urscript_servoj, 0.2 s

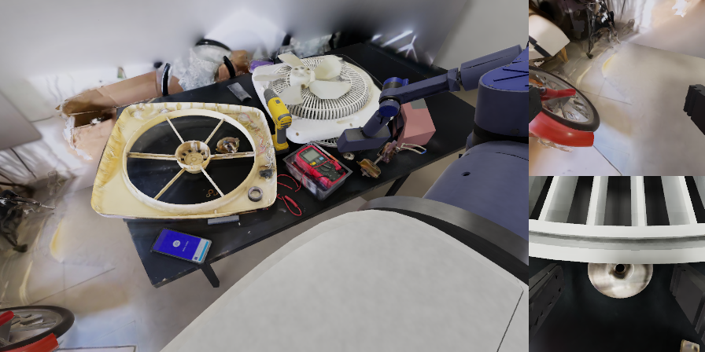R joints -27 1 -15 -99 60 38 63, 273 -734 31, 26 -18 -95, -57 -82 0, 59. L joints 73 90 -79 -83 9 44 -16, 592 417 54, 83 -2 -56, 0 -100 3, 82. Base. Head -43 53. Camera 23 -54 739, 44 -41 -80, -68 -73 0
servoj([-0.4694, 0.0141, -0.2565, -1.7225, 1.0517, 0.6718, 1.1021]) # right
rq_move(70) # right
servoj([1.2816, 1.5792, -1.3770, -1.4493, 0.1577, 0.7754, -0.2811]) # left
rq_move(0) # left
set_base([0.000, 0.000, 0.0000])
set_head([-0.7526, 0.9245])

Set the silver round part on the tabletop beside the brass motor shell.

servoj([-0.4837, 0.0349, -0.2619, -1.6989, 1.0453, 0.6526, 1.1124]) # right
rq_move(75) # right
set_base([0.000, 0.000, 0.0002])
